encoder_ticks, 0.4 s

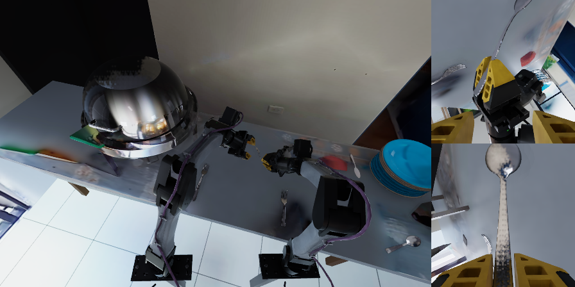R joints -10 95 55 -15 -42 45, 395 -187 104, 53 58 -61, -40 -47 -79, 12. L joints -29 118 106 -44 38 -97, 398 -108 186, 9 -75 -66, 81 -33 49, 43. Camera -115 68 850, 63 -3 -77, -2 -100 3
1931,3129,2671,1880,1574,2561,12,1717,3394,3259,1545,2475,940,43

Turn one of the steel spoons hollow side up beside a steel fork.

1891,3015,2693,1752,1366,3111,0,1719,3407,3265,1500,2505,921,43
